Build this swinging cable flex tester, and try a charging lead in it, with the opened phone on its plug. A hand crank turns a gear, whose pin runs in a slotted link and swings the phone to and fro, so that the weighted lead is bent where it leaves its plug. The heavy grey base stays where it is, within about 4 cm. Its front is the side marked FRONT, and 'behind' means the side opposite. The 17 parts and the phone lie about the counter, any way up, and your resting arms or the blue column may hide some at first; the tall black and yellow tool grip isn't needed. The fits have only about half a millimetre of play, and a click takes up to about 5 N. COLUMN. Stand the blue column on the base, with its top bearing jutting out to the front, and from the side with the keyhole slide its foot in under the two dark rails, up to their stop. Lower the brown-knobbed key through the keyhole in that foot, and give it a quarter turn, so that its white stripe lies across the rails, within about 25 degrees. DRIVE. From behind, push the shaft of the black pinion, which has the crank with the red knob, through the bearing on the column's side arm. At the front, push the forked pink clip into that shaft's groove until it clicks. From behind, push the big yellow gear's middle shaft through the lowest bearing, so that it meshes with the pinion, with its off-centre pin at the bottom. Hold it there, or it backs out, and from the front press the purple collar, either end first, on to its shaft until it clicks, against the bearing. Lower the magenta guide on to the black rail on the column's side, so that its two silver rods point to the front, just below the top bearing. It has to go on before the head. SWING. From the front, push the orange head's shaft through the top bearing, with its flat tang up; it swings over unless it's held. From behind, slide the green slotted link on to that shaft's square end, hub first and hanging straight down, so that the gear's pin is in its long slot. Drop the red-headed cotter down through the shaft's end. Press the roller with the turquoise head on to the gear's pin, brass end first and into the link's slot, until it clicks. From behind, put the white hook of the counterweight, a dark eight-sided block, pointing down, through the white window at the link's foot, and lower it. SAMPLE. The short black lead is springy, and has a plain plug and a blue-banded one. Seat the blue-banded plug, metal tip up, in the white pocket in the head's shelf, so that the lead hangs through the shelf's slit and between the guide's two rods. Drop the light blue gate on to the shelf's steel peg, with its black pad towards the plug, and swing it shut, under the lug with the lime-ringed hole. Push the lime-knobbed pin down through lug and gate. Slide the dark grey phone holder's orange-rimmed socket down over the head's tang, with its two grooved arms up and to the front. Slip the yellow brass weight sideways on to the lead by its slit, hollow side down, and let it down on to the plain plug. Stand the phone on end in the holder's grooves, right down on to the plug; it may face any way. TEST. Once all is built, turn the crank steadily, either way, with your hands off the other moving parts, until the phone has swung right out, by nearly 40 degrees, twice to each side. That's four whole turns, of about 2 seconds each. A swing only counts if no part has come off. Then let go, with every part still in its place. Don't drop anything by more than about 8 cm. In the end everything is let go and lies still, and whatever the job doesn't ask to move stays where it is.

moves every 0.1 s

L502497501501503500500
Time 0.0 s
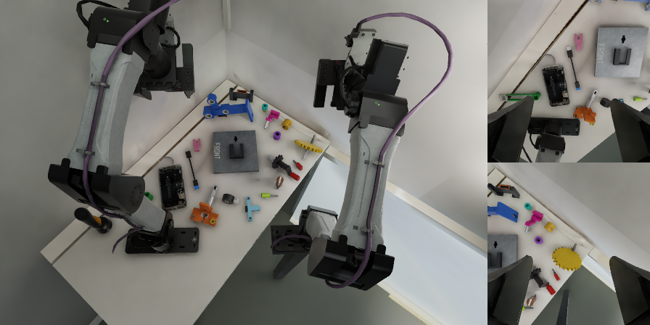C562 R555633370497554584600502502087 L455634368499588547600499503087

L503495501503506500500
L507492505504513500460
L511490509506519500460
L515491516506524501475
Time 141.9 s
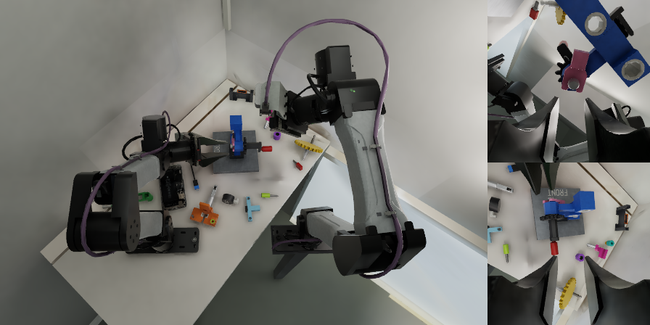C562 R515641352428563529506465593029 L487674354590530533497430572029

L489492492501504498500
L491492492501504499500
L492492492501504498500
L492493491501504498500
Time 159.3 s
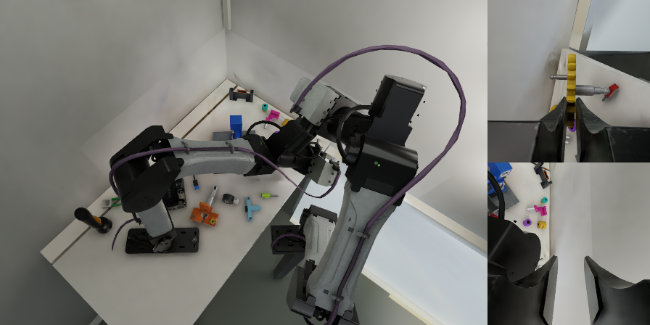C562 R537619346458542580549437559029 L547678351575560528472567431009

R493503493487505514500 L477489464492490490492
R494504494486506514500 L477487466491489487492
R493505493485506514500 L477484468490487485492
R493504494486506513500 L477485474490487485492
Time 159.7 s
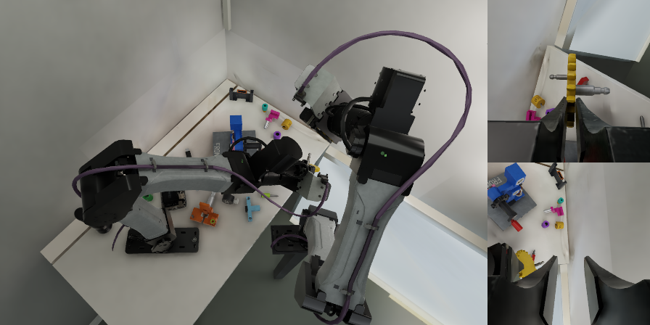C562 R535620345456547576559451564029 L539675338578556528482563425009

R493505494485507513508 L475487477489488487492
R493505494485507513508 L471490478487489488492
R493504494485507512505 L468493478486490490492
R493505494485508512500 L463496480486492493492
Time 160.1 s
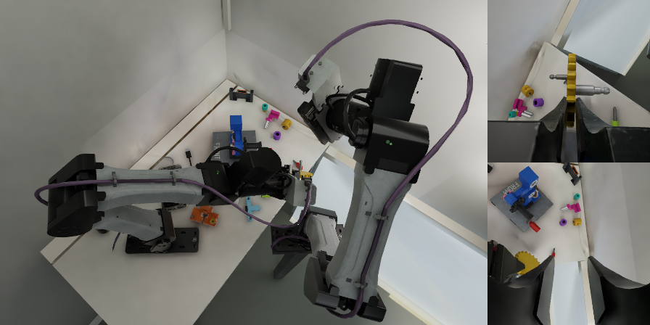C562 R534621345455553572567468567037 L531669331583548529496557418009

R492506494485508512500 L458501482485494496492
R493506494486508511500 L457507484486496499492
R492506494484510511500 L455510486487500504492
R491506495483510512500 L454511487489505508492
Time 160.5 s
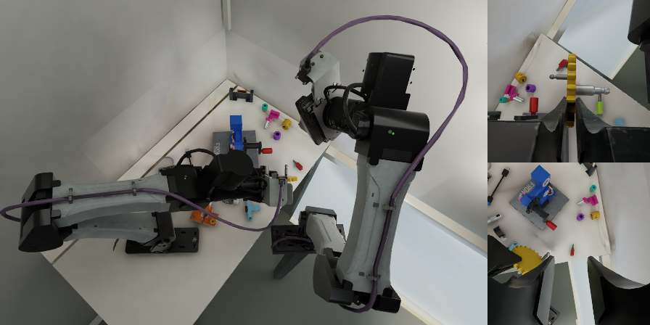C562 R531624343453559566574485566037 L519665326585546527501550413009

R492505495486509510500 L462514491491505509492
R493507496484511510500 L464513491494510514492
R491508495482512510500 L466511491497515517492
R488510495480513511500 L468504494500518519492
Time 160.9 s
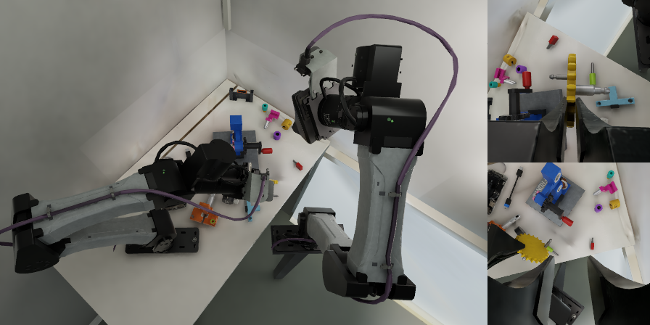C562 R528627343453565559580502560037 L507667327580556520491545411009

R488511496479515511500 L472496494503520518492
R489513496478517510500 L477495493505522519492
R488514496478518510500 L479500494505522521492
R488515496478519509500 L480503495506521523492
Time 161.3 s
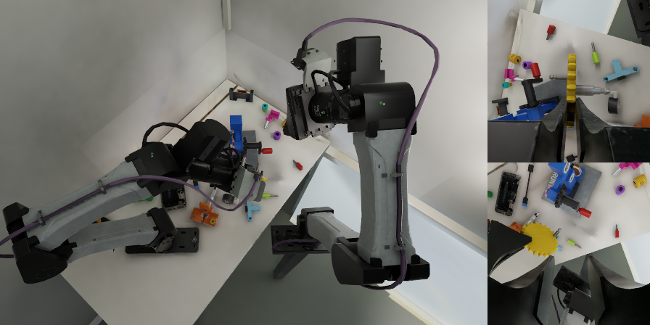C562 R524630343454573551586521547037 L501662328573567512470548418009

R488517496478519508500 L480504496507520523492
R488520496477520507500 L482502496508520522492
R487523497476520505500 L482500498509519521492
R487524498476521504500 L484501499508515518492
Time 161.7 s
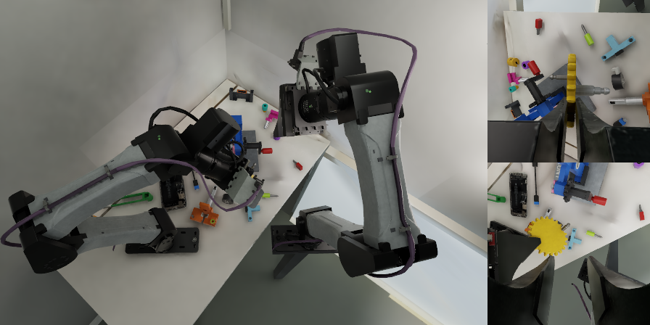C562 R520635342457580542590534527037 L499660328561579506447547429009

R487524498477521503500 L484504500506511516492
R488525498478522502500 L486506499504507512492
R487525497479523500500 L489507499502504509492
R487525498480523499500 L492506498501502507492
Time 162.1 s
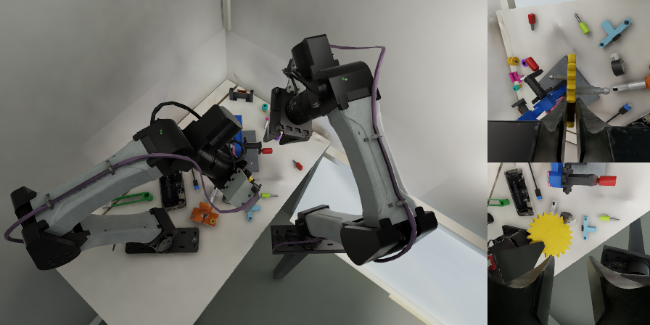C562 R515643342463588530592538502037 L496660328555583505438545435009

R486525500481524498500 L494505498500501506492
R487527501481525497500 L495505498499501505492
R487527502483525496500 L495505498499501505492
R487528502485525494500 L496504498499500504492
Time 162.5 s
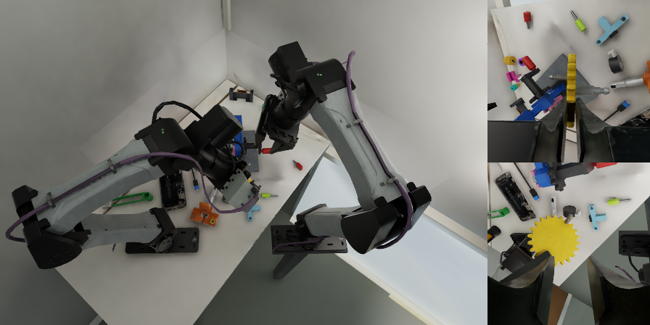C562 R511651341472594520591533476037 L495661328553585505437543436009

R487528502486526493500 L497502498
R487528502487526492500
R490526502489525491500
R493521502492520492500
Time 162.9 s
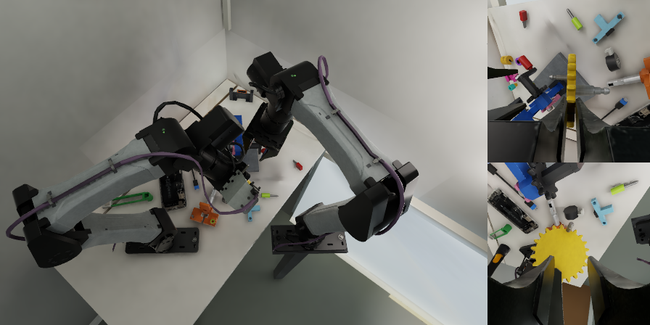C562 R506658341482598512586522453037 L495661328551586505436542436009

R496519501494518492500
R497517500495515492500
R498517499495513492500
R499516499496512493500
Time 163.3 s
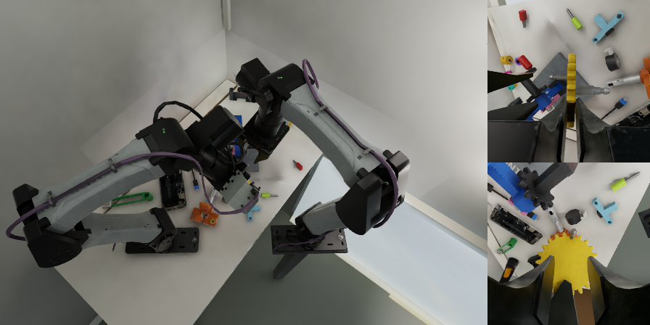C562 R503662341488599510579516441037 L495661328551586505436542436009

R500514498496510493500
R500513497496509493500
R500513497496509493500
R501513497497508493500
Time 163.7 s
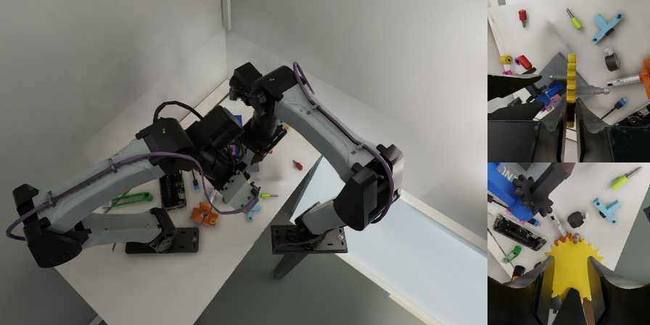C562 R502664342492599509575512435037 L495661328551586505436542436009

R502511497497506494500
R504509496498504495500
R504507497498502495500
R505506496498501495500
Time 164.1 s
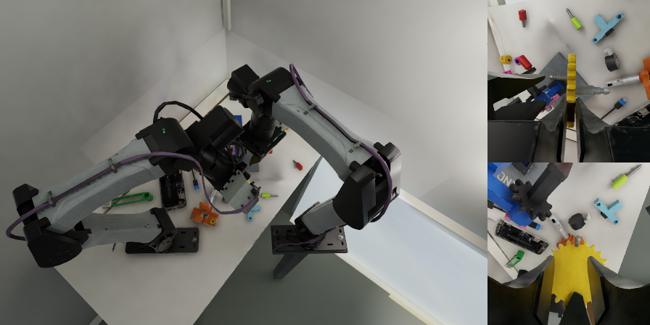C562 R502666342493599509572511432037 L495661328551586505436541435009

R504506496498500496500
R504506496498500496500
R504505496498500496500
R504504496498500497500
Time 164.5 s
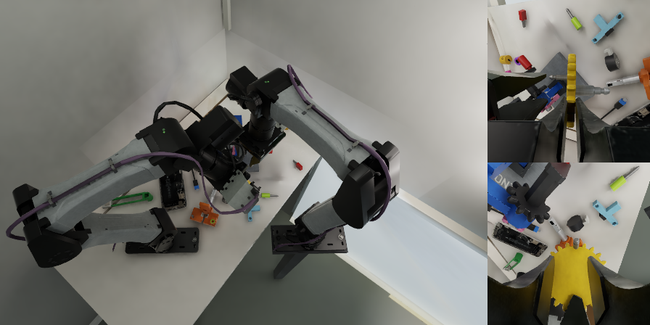C562 R502667342495599509572509432037 L495661328551586505436541435009

R503502496
R503501496
R503500497
R502500497
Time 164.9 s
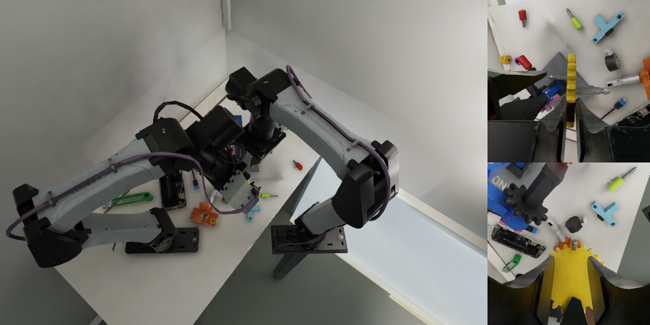C562 R502667341497600508572508431037 L495661328551586505436541435009

R502500498
hold
hold
hold
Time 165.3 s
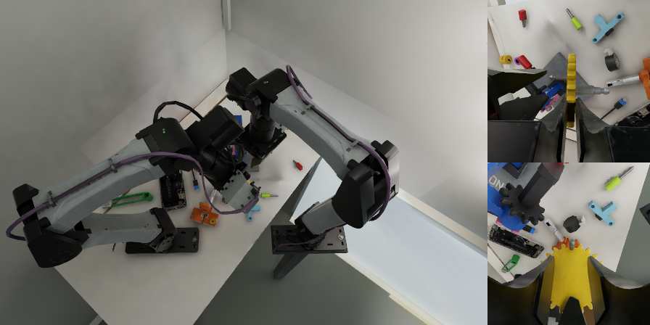C562 R503667341497600507572507431037 L495661328551586505436541435009

hold
R499502500
R498504499
R498508499
R496510500501501500500
R494512501
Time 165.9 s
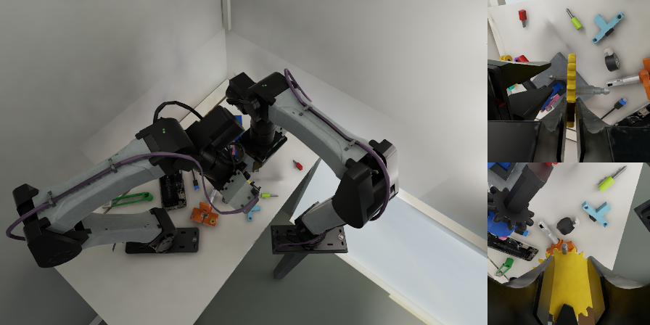C562 R504670339500600504573503431037 L495661328551586505436541435009

R492512504504501502500
R492509507505501503500
R492506508505501503500
R491504508505501503500
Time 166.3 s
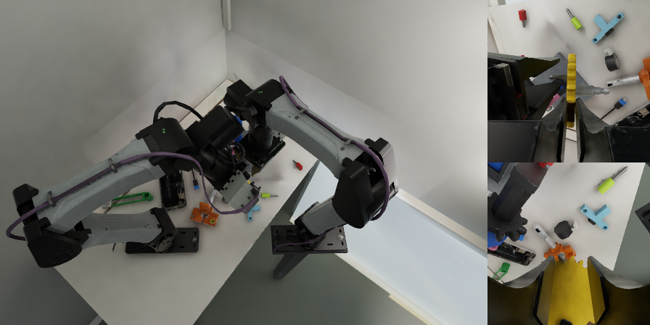C562 R503674338501600504573502431037 L495661328551586505436541435009

R492502508505501503500
R493500507505500503500
R494499507505501503500
R495498507504500503500
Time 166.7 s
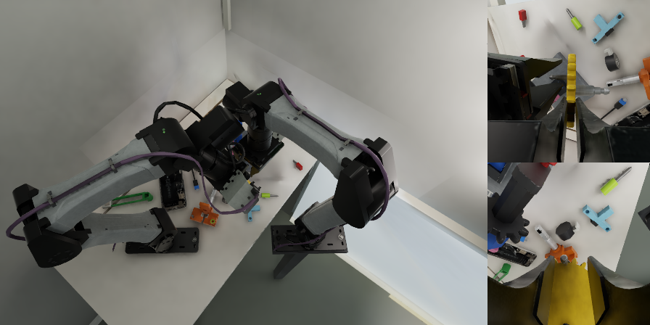C562 R503675338500600505573503431037 L495661328551586505436541435009

R495498506504500503500
R495497506504500503500
R496497506504500503500
R497498504503500502500
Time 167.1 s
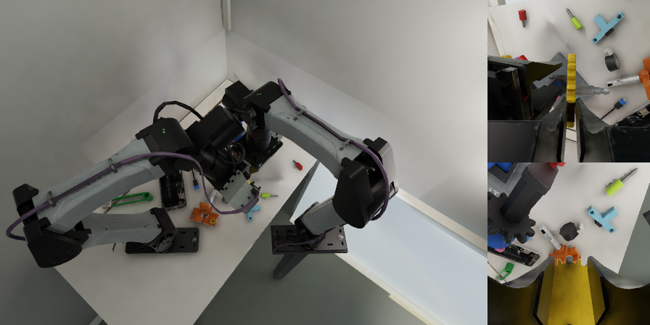C562 R502675340499600507572506431037 L495661328551586505436542435009

R499498502
R500498500
R500498500
hold
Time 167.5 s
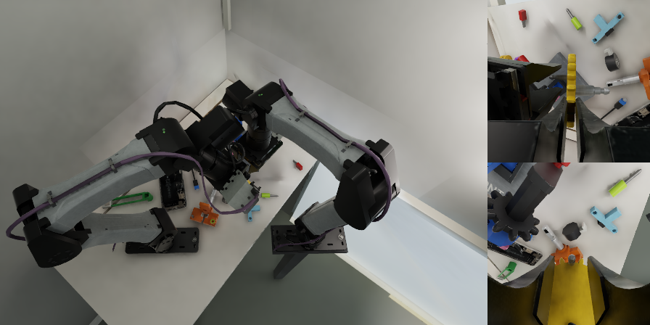C562 R501674340498600508572508431037 L495661328551586505436542435009

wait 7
R502492500
R505485501499501500500
R506477501
R506472501
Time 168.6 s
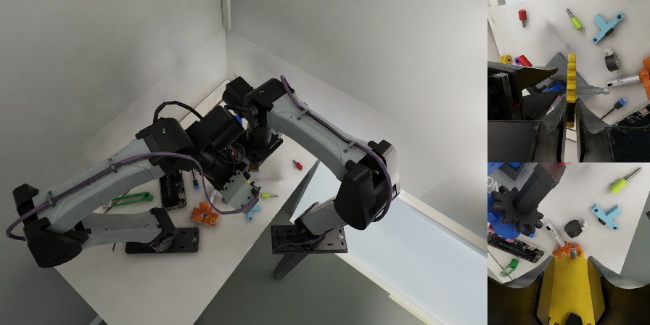C562 R501671341497599510572509431037 L495661328551586505436542435009

R507479499
R507489497497499498500
R506496495496499498500
R505497497497499498500
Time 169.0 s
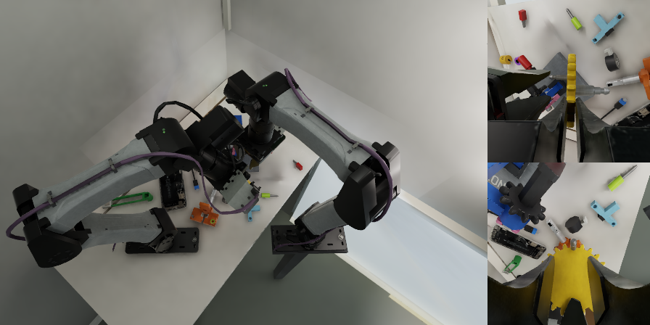C562 R502668341497600509571509430037 L495661328551586505436542435009

R503496498
R503496499
R502497500
hold
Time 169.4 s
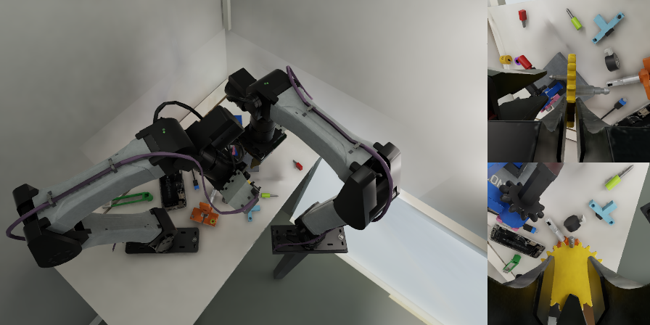C562 R503666340498600509572508431037 L495661328551586505436542435009

hold
hold
hold
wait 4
R500500501501498503500 L501501501
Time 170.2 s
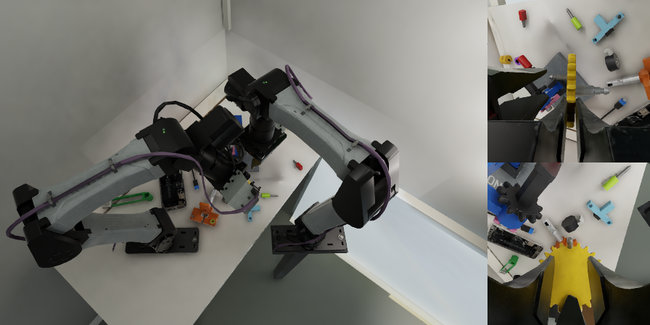C562 R503667340498600508572506431037 L495661328551586505436542435009

R500499501502496506500 L501501502499499500492
R501498502504493511500 L501501502
R500498501506489516500
R501498500508486520500
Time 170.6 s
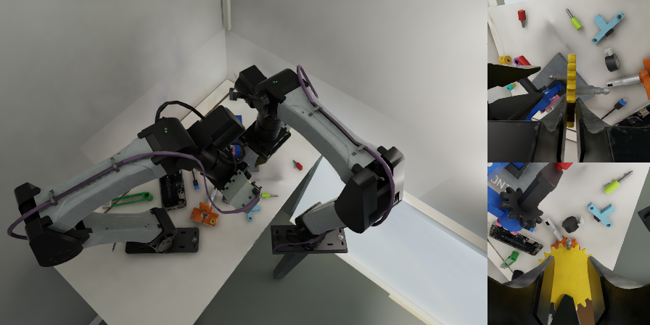C562 R505666341491599508574512434037 L495661328551586504436541435009

R499498501509484522500
R497499502510482523500
R495500503510481523500
R494500503511480524500
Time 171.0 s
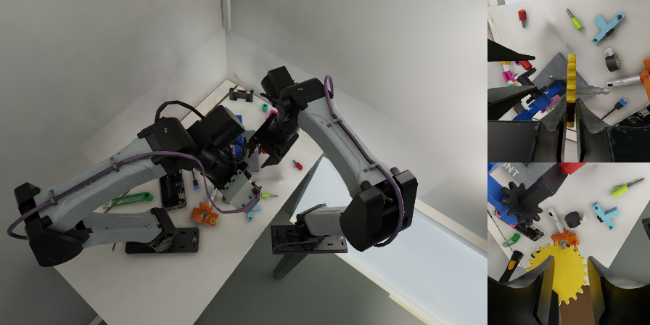C562 R509667342472595510577528443037 L495661328551586504436541435009

R493499503511479525500
R493500502512479525500
R492499502513479525500
R491499501514479525500
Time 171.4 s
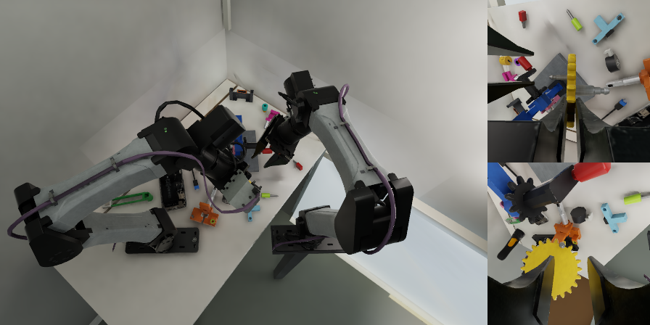C562 R510669342452587508577546455037 L495661328551586504436541435009

R490498501514480525500
R489498500513483522500
R489499500510485519500
R490499500508489514500
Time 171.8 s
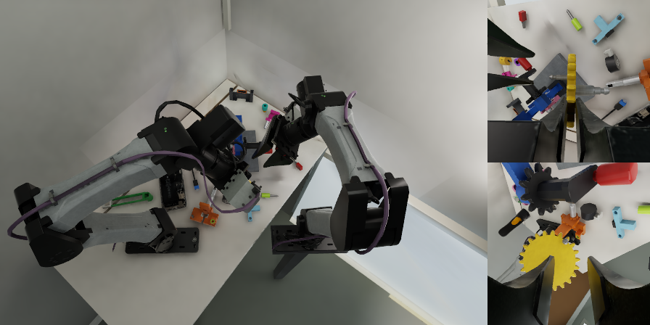C562 R509669343437577507572562469037 L495661328551586504436541435009

R491500500506493510500
R492500499504496507500
R493500499503497506500
R494500500503498505500
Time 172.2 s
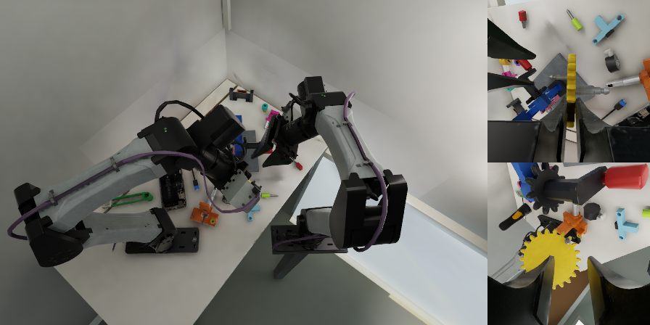C562 R509669343434575506571565473037 L495661328551586504436541435009

R494500500503498505500
R495500500502499504500
R496499500502499503500
R498498500
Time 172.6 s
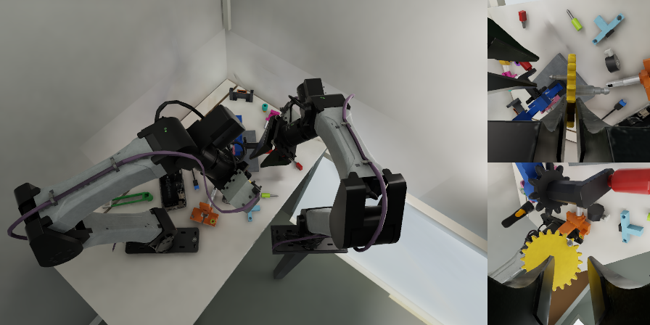C562 R507669343431572506569568474037 L495661328551586504436541435009

R499498499
hold
hold
hold
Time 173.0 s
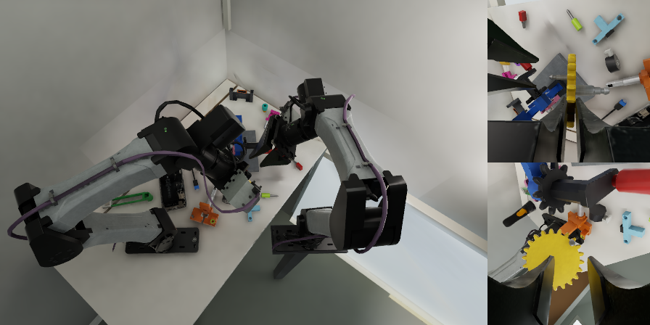C562 R507668343431572507568569475037 L495661328551586504436541435009

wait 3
R498502499
R496503498
R494505498499499500500
R491507499
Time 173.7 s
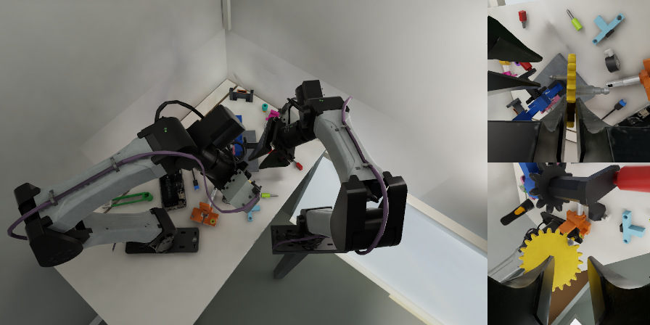C562 R506670341430572505569569477037 L495661328551586504436541435009

R490509500499501501500
R489509501
R492506503
R492504505
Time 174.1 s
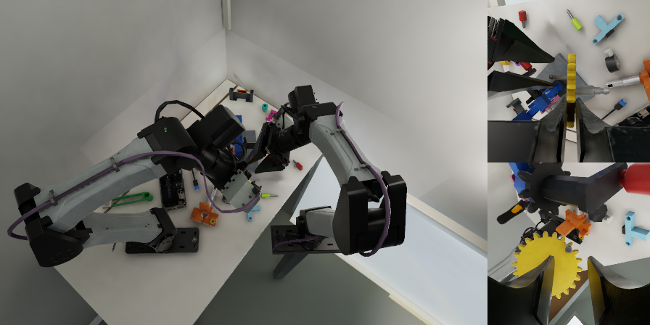C562 R503673340430571504569569477037 L495661328551586504436541435009

R493504505
R493505504
R495504504
R496503505
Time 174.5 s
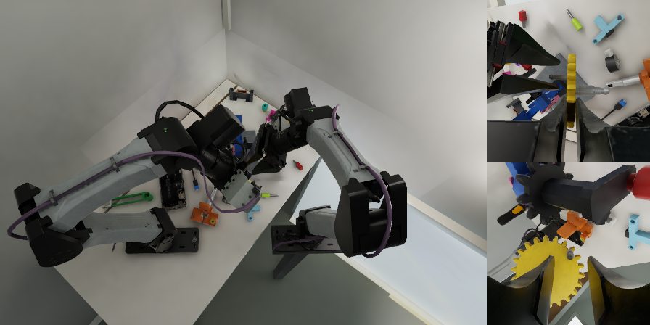C562 R501674340429570504568570477037 L495661328551586504436541435009

R496504505
R496504504
R498503504
R499502505501503498500
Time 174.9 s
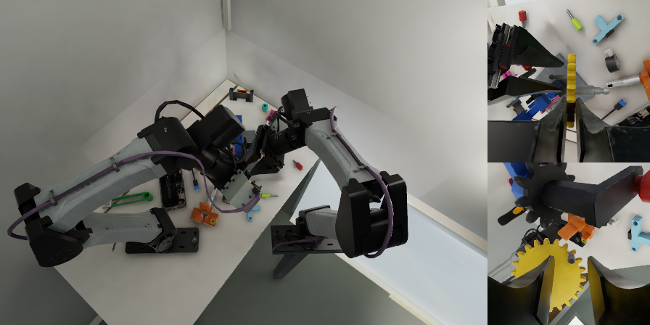C562 R500675339429570504567570477037 L495661328551586504436541435009

R500501505501503498500
R501502505500503498500
R501502505500503498500
R501502504500502498463
